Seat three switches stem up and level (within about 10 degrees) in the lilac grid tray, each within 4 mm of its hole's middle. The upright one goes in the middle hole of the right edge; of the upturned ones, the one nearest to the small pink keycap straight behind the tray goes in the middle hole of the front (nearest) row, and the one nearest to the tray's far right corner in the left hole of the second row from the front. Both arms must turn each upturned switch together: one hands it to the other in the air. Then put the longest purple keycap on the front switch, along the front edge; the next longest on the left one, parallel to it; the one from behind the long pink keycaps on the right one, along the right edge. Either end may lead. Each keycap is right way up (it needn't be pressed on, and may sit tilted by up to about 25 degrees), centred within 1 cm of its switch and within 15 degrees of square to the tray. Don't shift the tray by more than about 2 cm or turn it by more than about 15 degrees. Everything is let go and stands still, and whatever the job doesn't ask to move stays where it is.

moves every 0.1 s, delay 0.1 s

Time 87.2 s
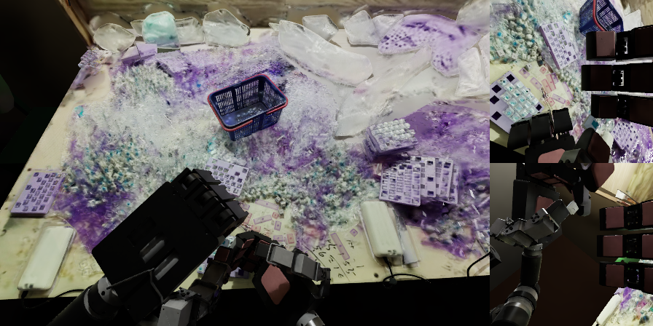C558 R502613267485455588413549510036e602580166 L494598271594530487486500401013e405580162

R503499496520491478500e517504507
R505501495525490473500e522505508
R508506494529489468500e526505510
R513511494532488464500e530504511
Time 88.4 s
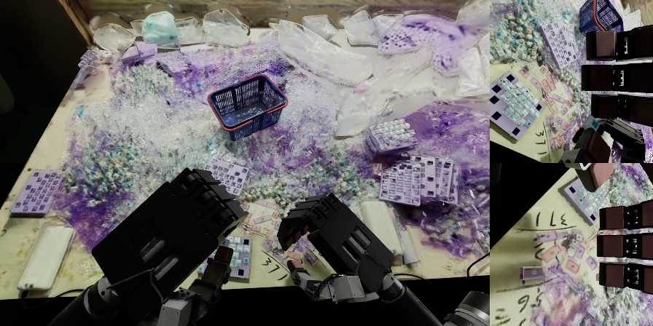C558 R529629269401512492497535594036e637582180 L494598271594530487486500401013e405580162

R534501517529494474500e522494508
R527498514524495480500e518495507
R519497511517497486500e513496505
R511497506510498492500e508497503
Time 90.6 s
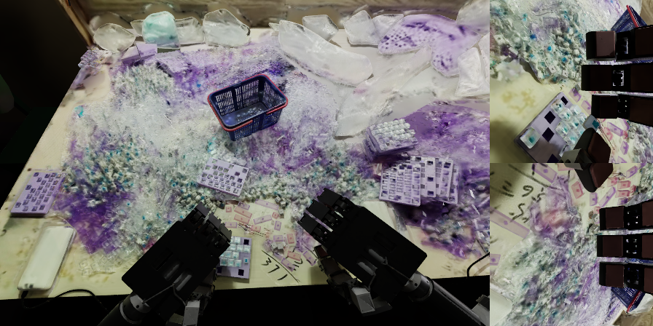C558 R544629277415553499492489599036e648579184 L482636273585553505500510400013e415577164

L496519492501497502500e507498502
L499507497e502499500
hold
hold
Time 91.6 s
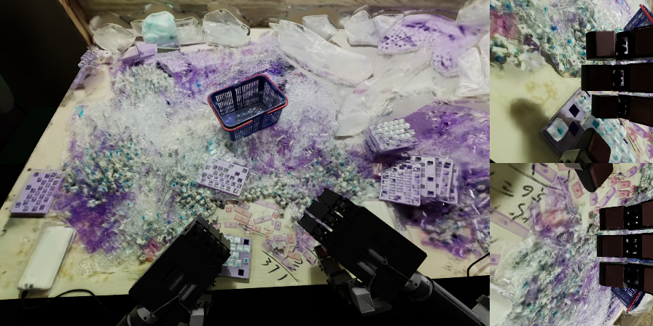C558 R544629277415553499492489599036e648579184 L481643270582556509504510401013e418576165

L500502501
L500502501
L500502501
L500502500
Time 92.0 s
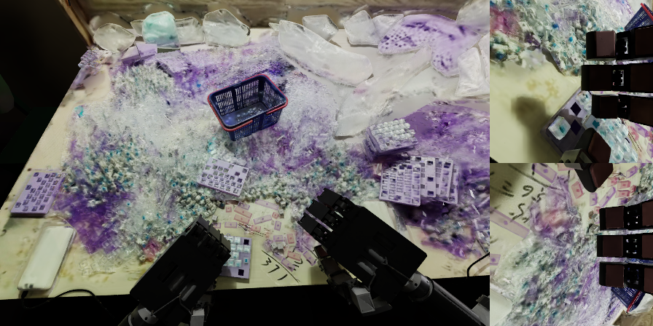C558 R544629277415553499492489599036e648579184 L481644270582556509504510401013e418576165

L500502500
L500502501e496502500
Le496502500
hold
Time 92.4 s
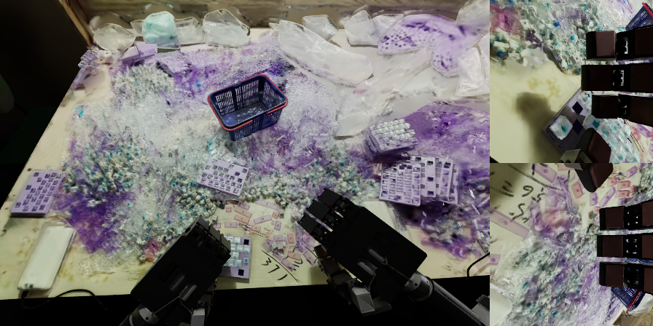C558 R544629277415553499492489599036e648579184 L481645270582556509504510401013e417577166

hold
hold
hold
hold
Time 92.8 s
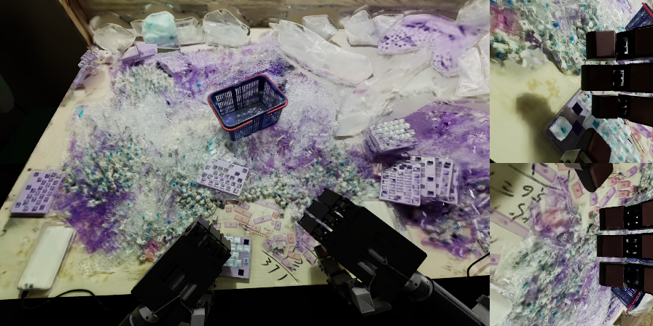C558 R544629277415553499492489599036e648579184 L481645271582557509504510401013e417577166

hold
L500500500500500500519
L500500500500500500519
L500500500500500500505
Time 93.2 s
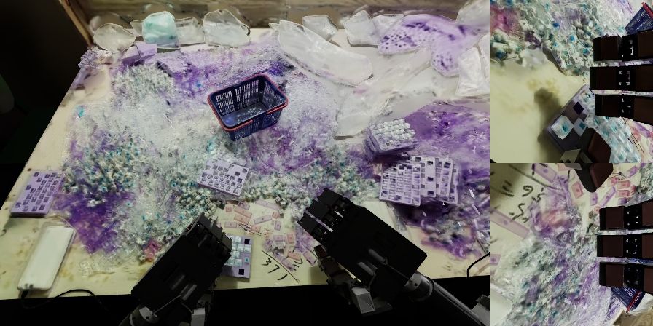C558 R544629277415553499492489599036e648579184 L481645271582557509504510401029e417577166

hold
hold
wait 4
L500499499
hold
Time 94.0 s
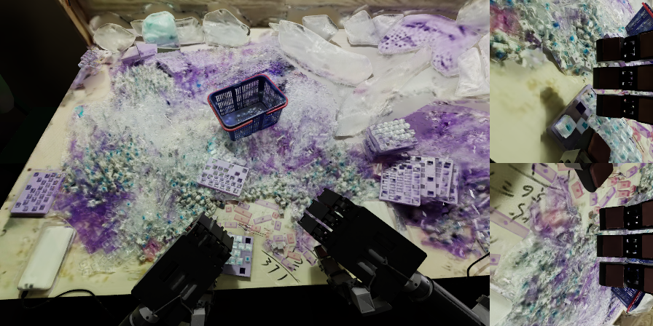C558 R544629277415553499492489599036e648579184 L481645271582557509504510401032e417577165

L500494499
L500488500
L499486500
L499486499
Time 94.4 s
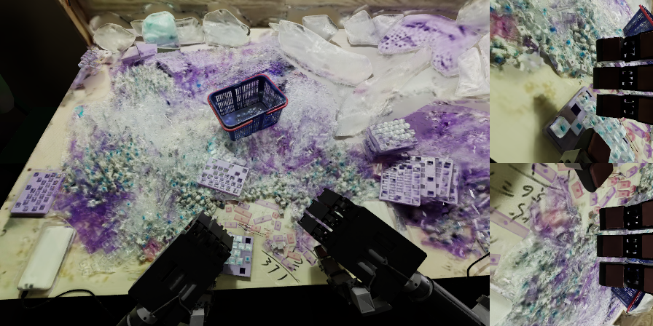C558 R544629277415553499492489599036e648579184 L481642271582557509504510401032e417576163

L500492499
hold
hold
hold
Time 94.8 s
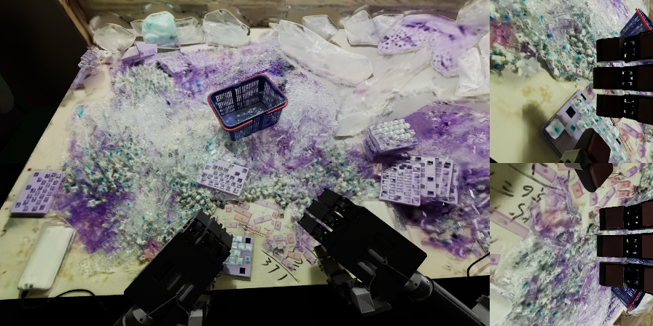C558 R544629277415553499492489599036e648579184 L481639270582557509504510401032e416576161

L502501505496504500514
L504503510493507500514
L503501511495505501500
L503501511495505501500
L503501511495506501500
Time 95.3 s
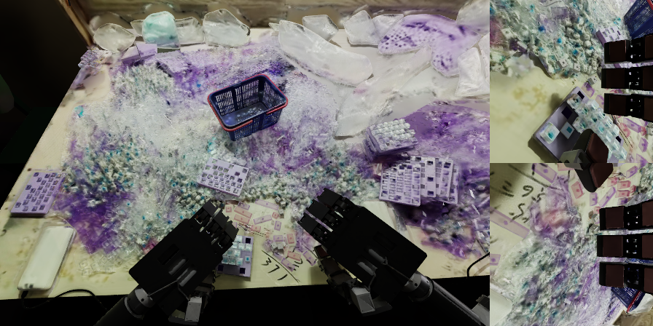C558 R544629277415553499492489599036e648579184 L483640274582557497496500400046e412579165

L502501510496505501500
L502501507497504500500
L502501507497503500500
L502501507497504501500
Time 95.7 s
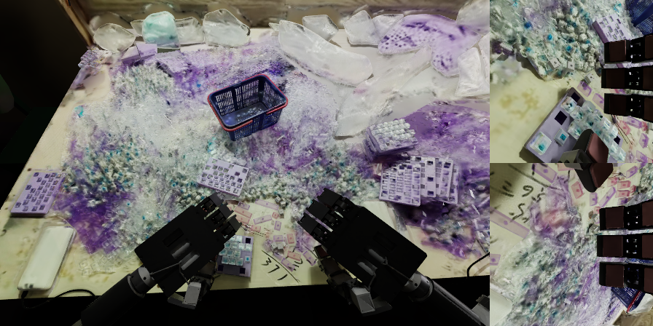C558 R544629277415553499492489599036e648579184 L484641277582556487489493401046e408582172

L502500507497504500500
L501501507497503500500
L501501506497503501500
L501500505
